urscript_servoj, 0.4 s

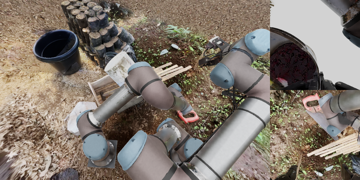R joints 45 -126 110 -95 -71 -42, 374 -314 502, 48 -1 -88, -1 100 -2, 87. L joints 30 -35 87 8 -58 -130, 433 47 333, 26 63 73, -23 -70 68, 5. Camera -131 47 1064, 52 2 -85, 4 -100 0
servoj([0.7900, -2.2011, 1.9212, -1.6568, -1.2432, -0.7293]) # right
rq_move(1) # right
servoj([0.5227, -0.6182, 1.5224, 0.1480, -1.0128, -2.2612]) # left
rq_move(240) # left

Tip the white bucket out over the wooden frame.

servoj([0.5335, -0.9324, 1.5473, -0.0314, -0.7435, -1.9603]) # left
rq_move(254) # left
